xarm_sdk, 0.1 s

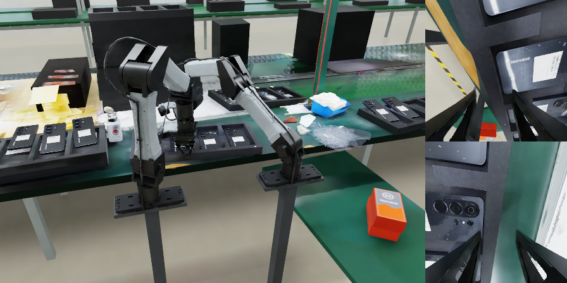R 420 58 33, 1 12 -99, 100 5 2, 57. L 210 74 40, 1 -2 -100, 95 -30 1, 59. Camera -754 239 646, 83 -22 -50, -26 -97 0
right.set_servo_cartesian([420.0, 57.6, 33.0, 178.8, -6.9, 93.2])
right.set_gripper_position(496)
left.set_servo_cartesian([209.7, 74.1, 39.7, 179.2, 1.0, 72.4])
left.set_gripper_position(514)

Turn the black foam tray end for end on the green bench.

right.set_servo_cartesian([416.1, 62.5, 29.7, 180.3, -8.3, 91.2])
right.set_gripper_position(520)
left.set_servo_cartesian([210.5, 72.6, 26.1, 180.7, 2.4, 81.8])
left.set_gripper_position(521)
